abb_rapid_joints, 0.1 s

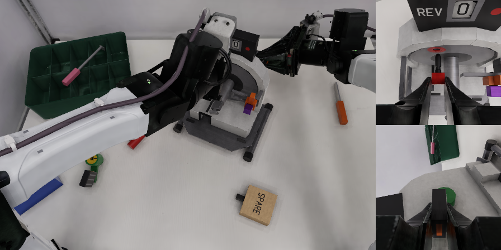R joints 2 122 86 5 -60 62, 490 -123 180, 40 88 -26, -10 -24 -97, 16. L joints -44 101 81 -11 -18 -10, 399 -11 219, 81 -35 -48, -40 -92 0, 15. Camera -3 6 703, 50 7 -86, 4 -100 -5
T_ROB_R: MoveAbsJ [2.4,122.1,85.7,4.9,-59.7,62.4], vmax, fine, tool0;
T_ROB_R: g_MoveTo 16.0;
T_ROB_L: MoveAbsJ [-43.9,101.2,80.9,-10.8,-17.9,-9.8], vmax, fine, tool0;
T_ROB_L: g_MoveTo 15.3;

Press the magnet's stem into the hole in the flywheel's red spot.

T_ROB_R: g_MoveTo 3.8;
T_ROB_L: MoveAbsJ [-43.7,101.6,81.5,-10.9,-17.6,-9.8], vmax, fine, tool0;
T_ROB_L: g_MoveTo 0.0;
